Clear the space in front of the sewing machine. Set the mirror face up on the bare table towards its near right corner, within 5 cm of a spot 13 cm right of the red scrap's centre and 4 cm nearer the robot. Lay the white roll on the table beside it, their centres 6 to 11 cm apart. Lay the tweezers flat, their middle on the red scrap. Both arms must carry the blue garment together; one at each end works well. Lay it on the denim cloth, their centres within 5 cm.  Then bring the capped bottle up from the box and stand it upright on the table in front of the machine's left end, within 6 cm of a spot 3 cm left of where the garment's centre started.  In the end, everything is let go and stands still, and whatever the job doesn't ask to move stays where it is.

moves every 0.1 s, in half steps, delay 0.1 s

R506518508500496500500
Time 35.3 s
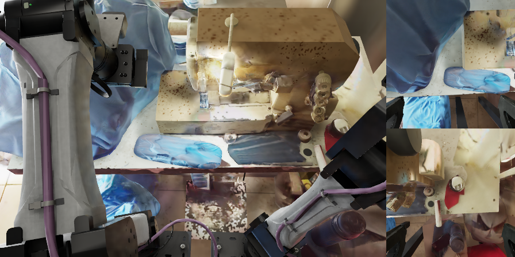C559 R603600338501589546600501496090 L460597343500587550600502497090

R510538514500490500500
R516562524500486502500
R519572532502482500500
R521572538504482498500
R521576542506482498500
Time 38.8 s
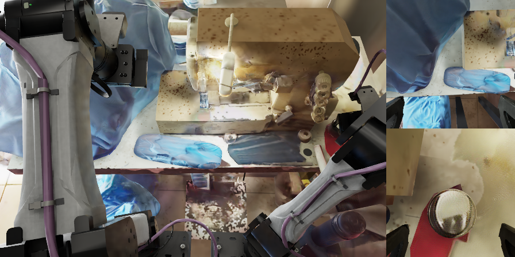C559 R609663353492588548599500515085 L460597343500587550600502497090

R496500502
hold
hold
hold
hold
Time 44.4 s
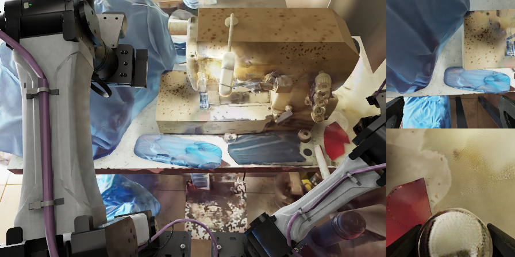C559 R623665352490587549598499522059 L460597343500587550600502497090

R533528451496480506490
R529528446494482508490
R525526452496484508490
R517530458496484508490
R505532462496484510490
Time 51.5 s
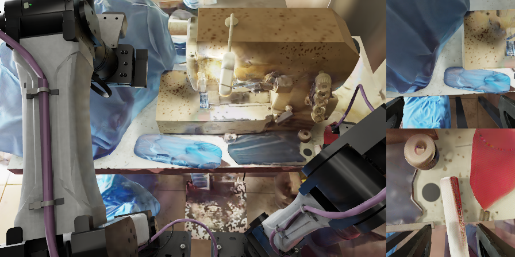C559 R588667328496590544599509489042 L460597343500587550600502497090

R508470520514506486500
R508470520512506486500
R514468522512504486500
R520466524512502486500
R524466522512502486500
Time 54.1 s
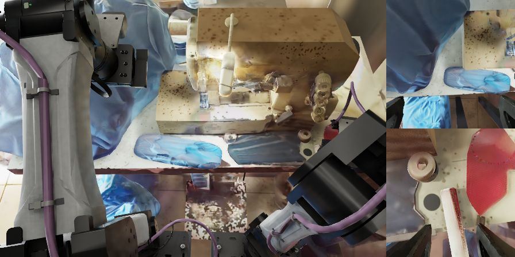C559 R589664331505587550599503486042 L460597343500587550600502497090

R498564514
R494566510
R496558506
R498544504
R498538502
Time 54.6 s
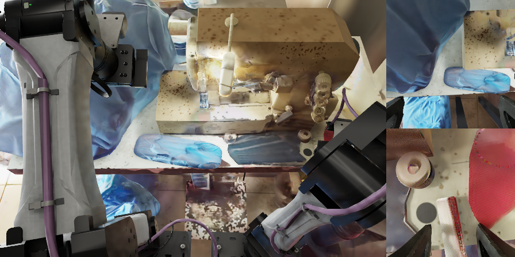C559 R590671334504586550599503486041 L460597343500587550600502497090

R494534498
R490530494
R488528490
R488528488496500504500
R488528488494500504500
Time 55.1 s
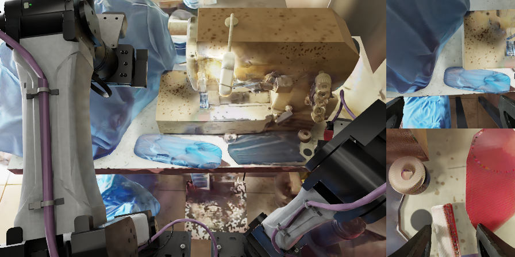C559 R590672335505586551599502486041 L460597343500587550600502497090

R488526488494500504500
R488522490496500504466
R494514494496500502466
R500506498498500500483
R500504498498500500491
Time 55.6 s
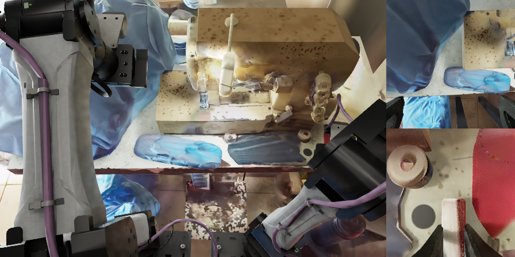C559 R589675334503587550599504486017 L460597343500587550600502497090

R500504498498500500491
R500504498498500500491
R500490498
R500478498
R498464498
R498452498
R500454500
R506458504
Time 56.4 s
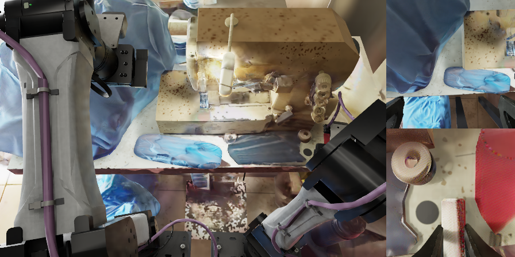C559 R588673333502588548599505486017 L460597343500587550600502497090

R506468504
R506472504
R508472506504500494490
R510470508504500494490
R510474508504500494490
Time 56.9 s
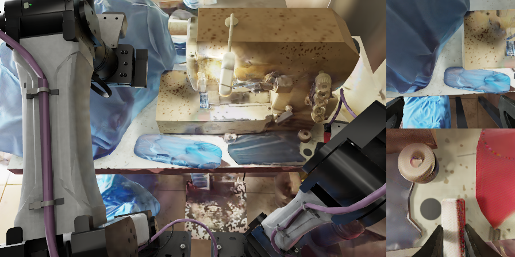C559 R588671333502588548599505486017 L460597343500587550600502497090

R508482506
R502494502
hold
hold
hold
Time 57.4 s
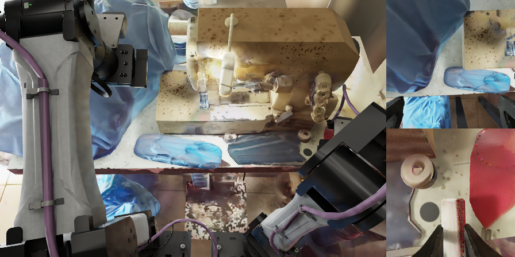C559 R589669334504587549599504486017 L460597343500587550600502497090

hold
R518500510500506500490
R534498521498510500490
R557498535498516500490
R569506541496520504490
R556514531494520506490
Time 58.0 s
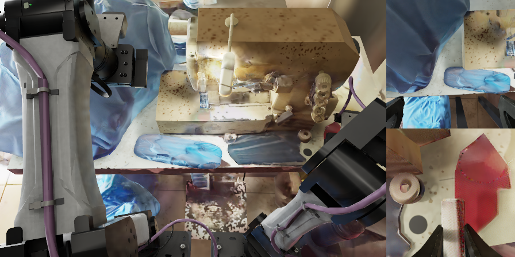C559 R597666339509586550598501481017 L460597343500587550600502497090

R556518529494524506490
R558518531494526506490
R559520533494526506490
R565520537496526506490
R567520537498528506490
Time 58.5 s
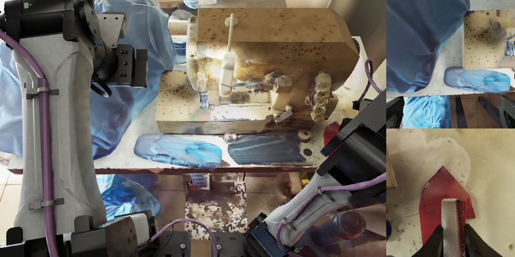C559 R610665348515587547595501468017 L460597343500587550600502497090

R561522533498528506490
R563526535498530504490
R565530535498530504490
R559530533498528504490
R562532531498528504490
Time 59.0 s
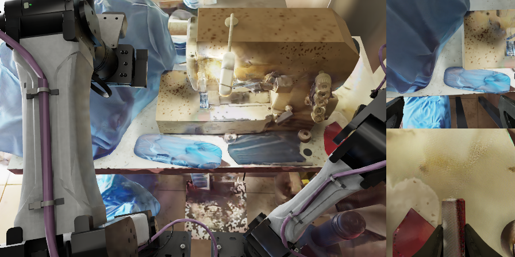C559 R622665356522586546589501455017 L460597343500587550600502497090

R558532527498526504490
R552534525498524502490
R544538521496522504490
R534542515494520504490
R530540512494518504490
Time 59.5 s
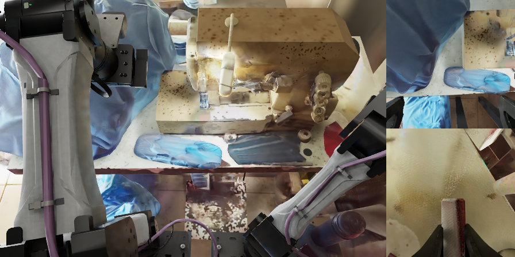C559 R634667363529586543582500443017 L460597343500587550600502497090

R524540506496514504490
R516536502496512506490
R512540500496510504490
R508542498496508504490
R506548498496506504490
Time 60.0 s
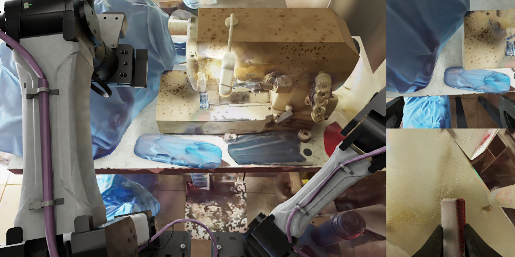C559 R637669365531586540578500438017 L460597343500587550600502497090

R508548500496506504490
R510546502496506502490
R508538502498506502490
R506532502
R506528502
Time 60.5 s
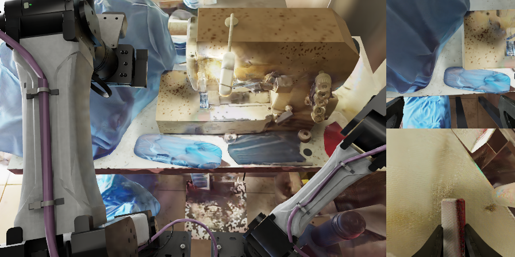C559 R637672365530587538577501436017 L460597343500587550600502497090

R506526502
R506526502
R506526502
R506524502
R506514502
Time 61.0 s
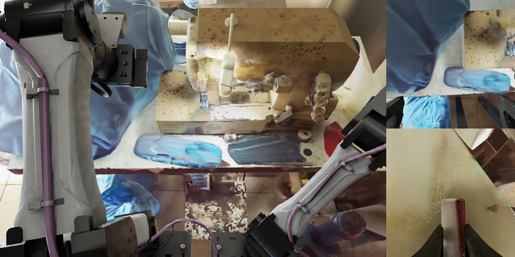C559 R637674365530588538577501436017 L460597343500587550600502497090

R504508500
R500508498
R498508496
R498508496
R496508496
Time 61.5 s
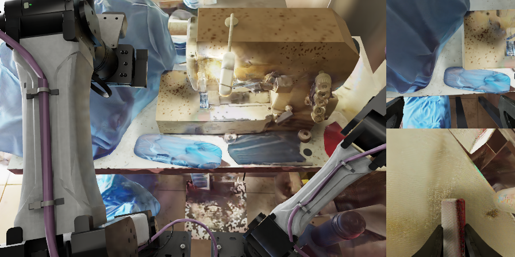C559 R638675365531587538576501435017 L460597343500587550600502497090

R496506496
R496508496
R496506496
R496506496
R496506496
R496506496498500502525
R496506496498500502525
R498504496498500502518
hold
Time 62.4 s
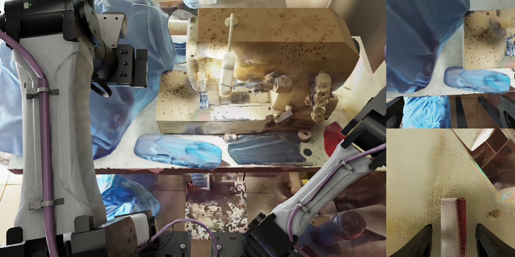C559 R638676365531587538576501435041 L460597343500587550600502497090

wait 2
R498480498
R498460496
R498434496
R500410498
R494402498502504498500
R490396498502510496500
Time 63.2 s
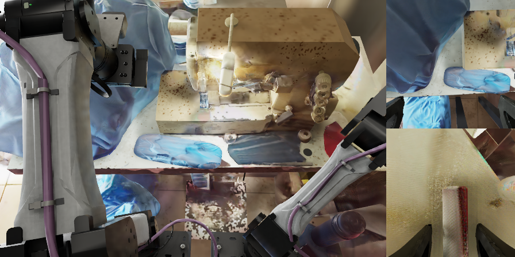C559 R635674363526591533576502435041 L460597343500587550600502497090

R468402487502518500500
R448416477500526504500
R450434479500522504500
R447452467500526508500
R447460461500530512500
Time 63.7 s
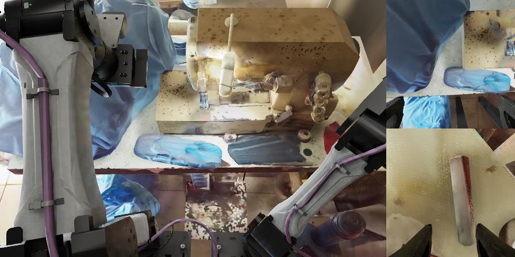C559 R627667359524593526568503427041 L460597343500587550600502497090

R449464457500528512500
R449460457502530512500
R447460457502532512500
R453462463504528510500
R451466459504528512500
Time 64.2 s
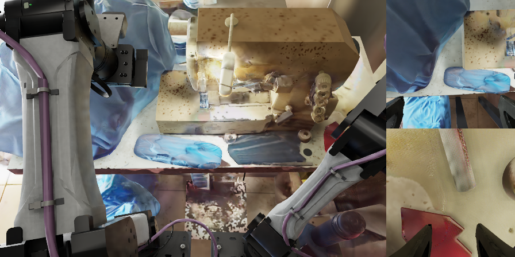C559 R615668348516597517552506415041 L460597343500587550600502497090

R447470455506530514500
R453470461506526512500
R451470459508530514493
R449472459510532516493
R455474463510528516500
